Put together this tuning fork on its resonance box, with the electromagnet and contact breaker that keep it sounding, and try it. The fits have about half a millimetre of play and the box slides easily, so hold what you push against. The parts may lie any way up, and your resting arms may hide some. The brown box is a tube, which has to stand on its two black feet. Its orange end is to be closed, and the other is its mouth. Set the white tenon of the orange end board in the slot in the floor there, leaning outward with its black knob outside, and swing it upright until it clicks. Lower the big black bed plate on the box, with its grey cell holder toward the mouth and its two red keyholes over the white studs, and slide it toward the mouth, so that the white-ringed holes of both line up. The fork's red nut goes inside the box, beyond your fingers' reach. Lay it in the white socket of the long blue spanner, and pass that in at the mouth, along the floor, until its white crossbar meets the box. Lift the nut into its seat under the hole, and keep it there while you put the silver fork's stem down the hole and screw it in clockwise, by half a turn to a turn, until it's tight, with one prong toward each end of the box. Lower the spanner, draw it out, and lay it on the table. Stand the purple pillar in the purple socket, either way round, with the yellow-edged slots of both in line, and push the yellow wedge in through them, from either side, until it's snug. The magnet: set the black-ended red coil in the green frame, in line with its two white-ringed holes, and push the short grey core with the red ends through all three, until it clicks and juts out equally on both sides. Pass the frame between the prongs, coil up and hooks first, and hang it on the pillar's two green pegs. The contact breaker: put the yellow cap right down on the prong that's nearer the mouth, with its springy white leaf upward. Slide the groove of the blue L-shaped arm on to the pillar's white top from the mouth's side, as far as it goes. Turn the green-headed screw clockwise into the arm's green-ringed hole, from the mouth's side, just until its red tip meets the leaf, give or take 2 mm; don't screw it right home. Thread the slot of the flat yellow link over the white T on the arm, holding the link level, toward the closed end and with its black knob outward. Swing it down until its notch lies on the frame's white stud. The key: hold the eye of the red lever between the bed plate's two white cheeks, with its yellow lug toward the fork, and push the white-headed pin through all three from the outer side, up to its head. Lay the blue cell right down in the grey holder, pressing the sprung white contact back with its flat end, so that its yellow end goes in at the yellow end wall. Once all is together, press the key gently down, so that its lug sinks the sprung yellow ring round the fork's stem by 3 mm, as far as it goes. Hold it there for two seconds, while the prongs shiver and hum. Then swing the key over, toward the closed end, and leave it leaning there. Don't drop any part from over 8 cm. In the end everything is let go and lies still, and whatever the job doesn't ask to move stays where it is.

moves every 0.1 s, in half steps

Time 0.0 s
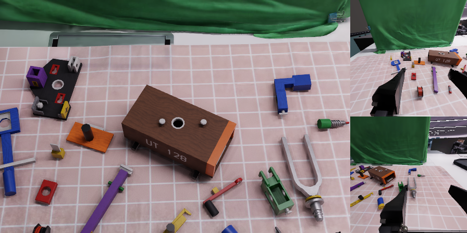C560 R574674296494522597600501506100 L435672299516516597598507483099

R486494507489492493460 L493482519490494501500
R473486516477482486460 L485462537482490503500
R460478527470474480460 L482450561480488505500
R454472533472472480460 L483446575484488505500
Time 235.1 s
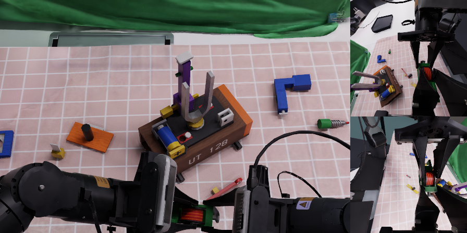C560 R510662299422558523510476596032 L506656298581558506489526404022

L498512502
L498508502
L500504500
L500504500
hold
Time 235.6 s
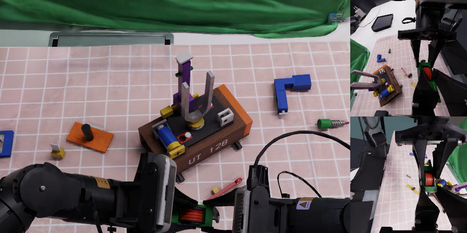C560 R510662299422558523510476596032 L506657298581558506489525404022

L500502500500500500514
L500502500500500502508
hold
hold
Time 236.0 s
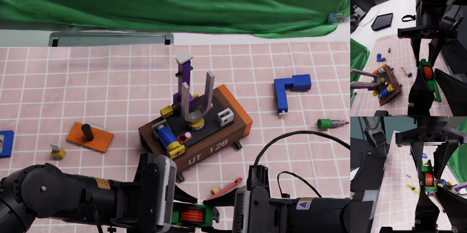C560 R510662299422558523510476596032 L505658299581559506489525404031

hold
hold
hold
hold
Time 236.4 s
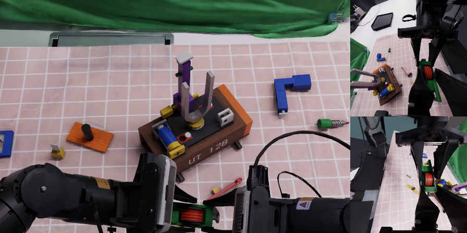C560 R510662299422558523510475596032 L505658299580559507490525404031

hold
R525502506494510502490 L490488499
R553506510486520503490 L480478495500502498500
R569510509480528503490 L467468490
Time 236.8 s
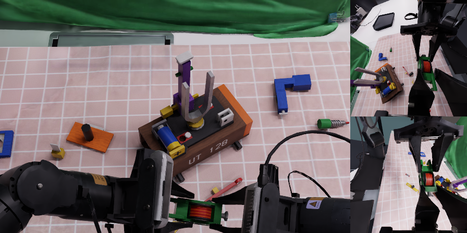C560 R515662300423558525515479597032 L504656300580559508491526404031

R575514509476530506490 L457462485
R569514507478530506490 L441458482496498502500
R558516500480526505490 L429454487494490506500
R544512493482520505490 L431458489495488508500
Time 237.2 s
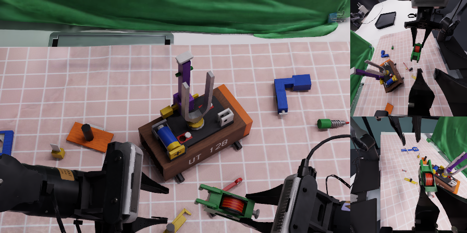C560 R526663302426559533532488594032 L494649300579561510494524403031

R525510492488512503490 L431480493489480513500
R512508493492506503490 L430502497485472515500
R504508494494502500490 L432520501481464517500
R502508494 L438530505481460517500
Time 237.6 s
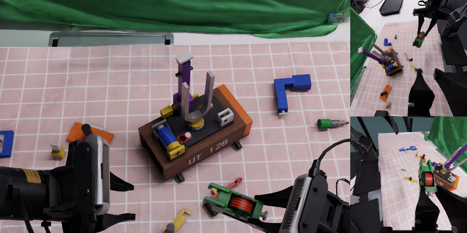C560 R528663302427559534536491593032 L483649300571568517508517402031

R502506496 L446542504479460518500
R502506496 L450552506477460516500
R502506496 L455556511477458516500
R502504498 L457558515479458516500
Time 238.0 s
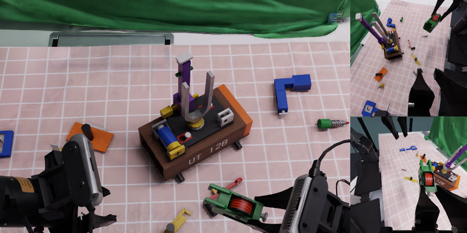C560 R528664301427559533536493593032 L475657302559578523529506405031

R500504498 L463562515481458515500
L467568512479458516500
L475576510479458516500
L480584507477460516500
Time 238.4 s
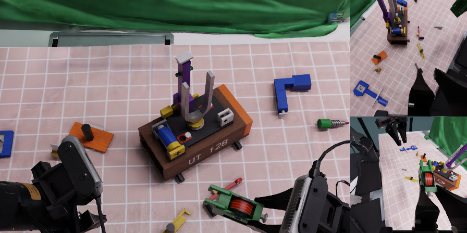C560 R528664301427559533536493593032 L469668304545586526551499414031

L488590505477462518500
L492592501477464520500
L496568498485474513500
L502568494487478513500
